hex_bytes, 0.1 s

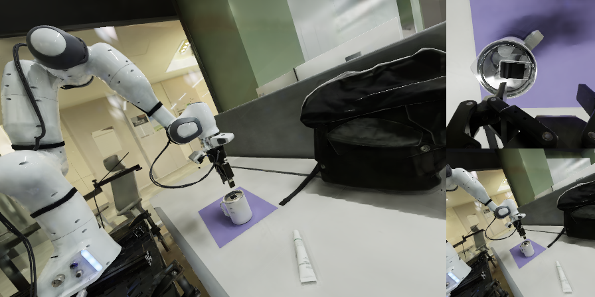R -92 283 685, -2 100 -2, -35 1 94, 88. Camera 419, -8 19 98, 92 38 0

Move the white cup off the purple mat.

8397FD7F88077B38CC016
